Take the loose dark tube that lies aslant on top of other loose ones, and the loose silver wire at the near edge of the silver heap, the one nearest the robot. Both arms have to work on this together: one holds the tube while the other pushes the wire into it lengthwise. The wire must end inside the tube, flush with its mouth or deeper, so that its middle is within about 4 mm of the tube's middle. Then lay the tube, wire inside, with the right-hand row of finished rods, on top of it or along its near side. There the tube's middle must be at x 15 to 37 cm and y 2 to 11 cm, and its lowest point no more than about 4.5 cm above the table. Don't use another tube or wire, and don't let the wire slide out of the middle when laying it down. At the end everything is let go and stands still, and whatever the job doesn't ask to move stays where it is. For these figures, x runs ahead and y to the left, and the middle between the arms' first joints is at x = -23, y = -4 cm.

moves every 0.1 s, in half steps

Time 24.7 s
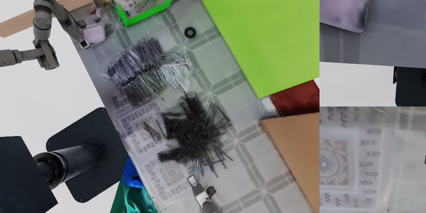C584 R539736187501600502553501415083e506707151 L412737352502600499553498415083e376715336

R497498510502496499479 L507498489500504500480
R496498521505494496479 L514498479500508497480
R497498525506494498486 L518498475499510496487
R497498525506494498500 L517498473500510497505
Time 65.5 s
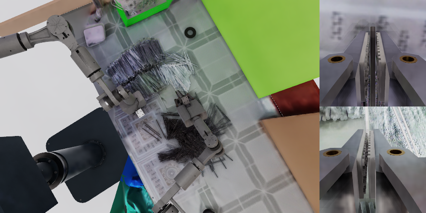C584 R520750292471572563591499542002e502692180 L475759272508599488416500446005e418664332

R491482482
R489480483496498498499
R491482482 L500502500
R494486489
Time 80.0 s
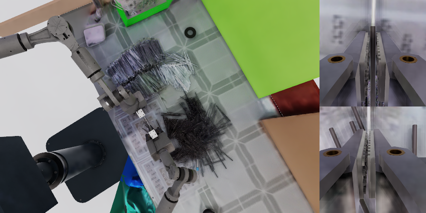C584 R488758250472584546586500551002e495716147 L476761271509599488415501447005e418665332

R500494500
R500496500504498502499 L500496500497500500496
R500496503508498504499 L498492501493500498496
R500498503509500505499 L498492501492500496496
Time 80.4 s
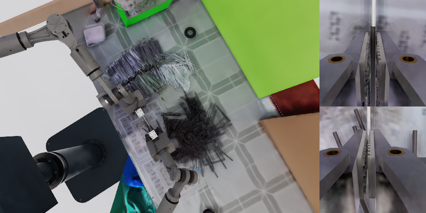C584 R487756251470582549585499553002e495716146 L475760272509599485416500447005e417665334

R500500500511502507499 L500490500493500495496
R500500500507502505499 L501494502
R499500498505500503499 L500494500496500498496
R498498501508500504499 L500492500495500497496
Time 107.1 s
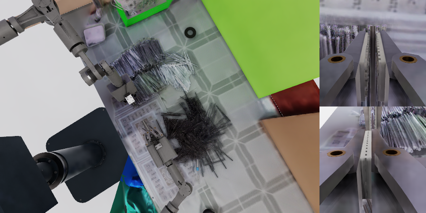C584 R481740258449528581585499553000e486723129 L468752281516595475415500447005e404666353

R509492485495500497500 L502512499501500502496
R512488483492500496500 L500516500502500503496
R514486479493500495500e514492489 L500516500504500502496
R512488480493500495500e511494491 L500514500504500502496
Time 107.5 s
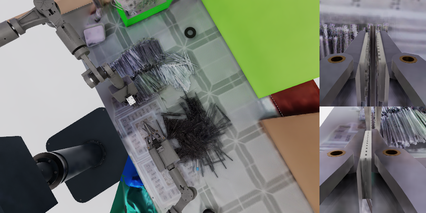C584 R483737254450534580585500553000e489721126 L468755281514596477415500447005e405667351

R510490484493500495500 L498514501
R509492485495500497500 L500512500502500503496e503514490
R507494489 L499508498e503512490
R507492492498500497500 L499506496
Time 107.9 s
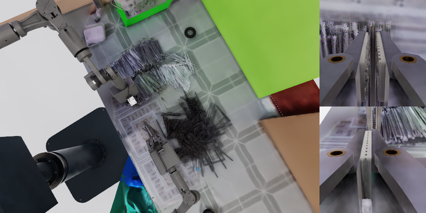C584 R485736251451537579585500553000e491720124 L468757281513597479416499446005e406668350

R507490492496500495500 L500506500
R505490491 L500504500
R504492492496500498500 L500504500
R505494493
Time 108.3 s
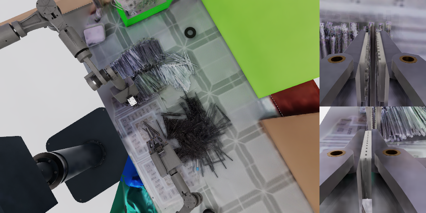C584 R486734249452541578585500553000e494718122 L468758281513597479416499446005e406669349

R505492493498498497500 L498504501
R503494495
R503494495499500498500 L500502500
R502496496 L502502499
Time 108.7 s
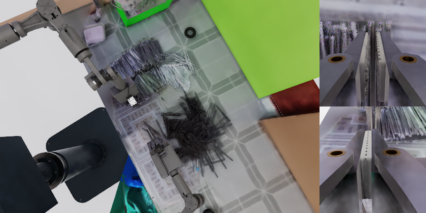C584 R487733248452542577585499553000e496717122 L468758281513597479416499446005e406669349

R502496496497500500500 L500504500
R502496496
R503494498499500498500
R502496496
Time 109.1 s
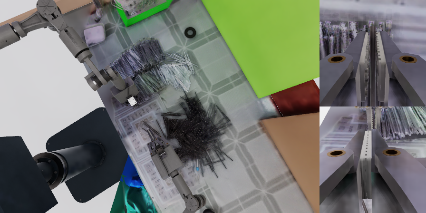C584 R487732247452543576585500553000e497716122 L468758281513597479416499446005e406669349

R502496496499500498500 L500502500
R503498498
R503498498 L500502500
R500498497497500500500
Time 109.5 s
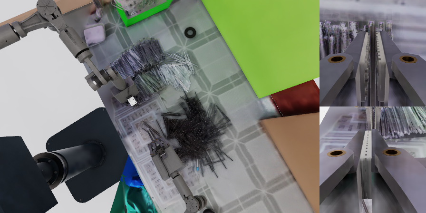C584 R488731247453544576585500553000e497715121 L468759281513597479416499446005e406669349

R502498496 L500502500
R503496498
L500504500
L500506500
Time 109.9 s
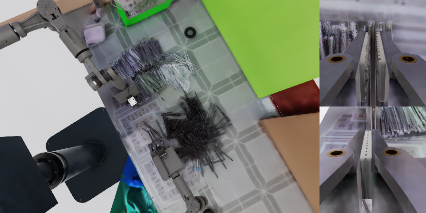C584 R488731246453545576585500553000e498715121 L468759281513597479416499446005e406669349

L500506500
L500504500
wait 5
L500502500500500500514
L500502500500500500512
L497504500500500500511
L497504500500500500505
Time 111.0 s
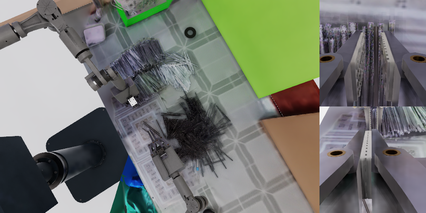C584 R488731246453545576585500553000e498715121 L469759281514597478416500446013e406670349

hold
hold
hold
hold
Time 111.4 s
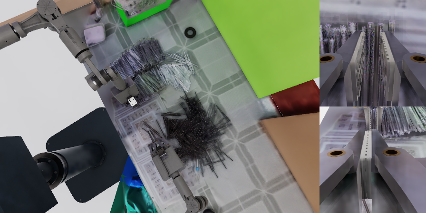C584 R488731246453545576585500553000e498715121 L469759281514597478416500446013e406669349

hold
L498490501
L498478501
L498474501500502500527
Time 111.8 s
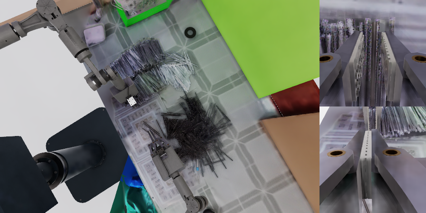C584 R488731246453545576585500553000e498715121 L468758281513597479416499446018e406669350

L498472501500500500526
L497472502500500500519
L498470501
L498470501
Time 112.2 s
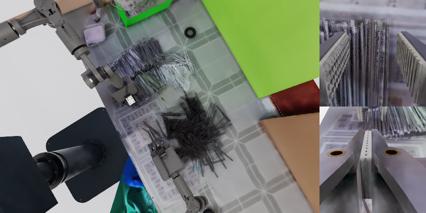C584 R488731246453545576585500553000e498715121 L467752282513597478415499447039e406665351

L498472501
L497476502
L494478505
L491476507e493498508
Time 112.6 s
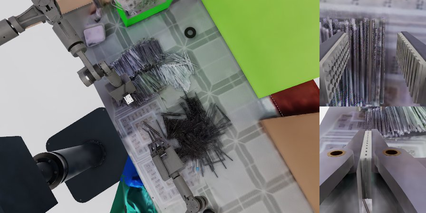C584 R488731246453545576585500553000e498715121 L466746282513597479415499447039e406663353

L491476507e492500509
L491474505
L488476507
L489474506
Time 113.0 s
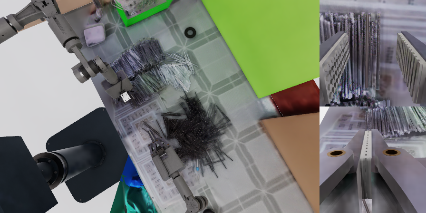C584 R488731246453545576585500553000e498715121 L463741284513597478415499447039e404661355

L492478506
L489482509
L483484511
L482482512
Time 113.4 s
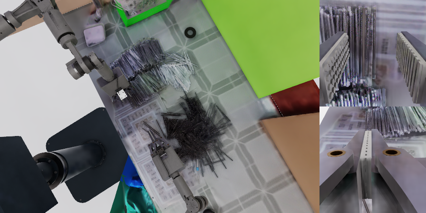C584 R488731246453545576585500553000e498715121 L460737286513597478415499447039e402659358

L482482512
L482482512
L482482512
L485486510
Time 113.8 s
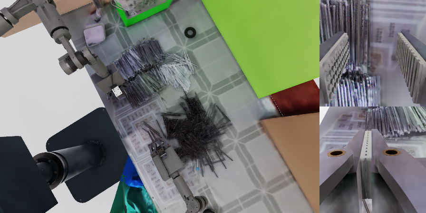C584 R488731246453545576585500553000e498715121 L457734288513597478415499447039e399658361

L494494505
Le499510498
hold
hold
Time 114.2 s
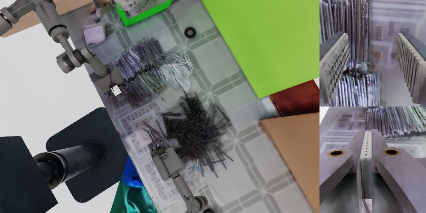C584 R488731246453545576585500553000e498715121 L456732288513597478415500447039e399658361

hold
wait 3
R499500498499500498540
R500500500499500498540
R500500500500500500535
